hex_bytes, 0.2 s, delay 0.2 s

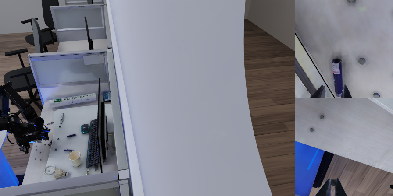R -741 1155 982, -1 100 0, 52 1 -85, 7. L -709 1255 1182, 34 94 -10, -90 35 27, 20. Camera 1305, 0 60 80, 100 0 0

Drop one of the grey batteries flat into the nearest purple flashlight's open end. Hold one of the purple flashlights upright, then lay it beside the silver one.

800800800800800800FFF7F57FE89D7FD80781BC56
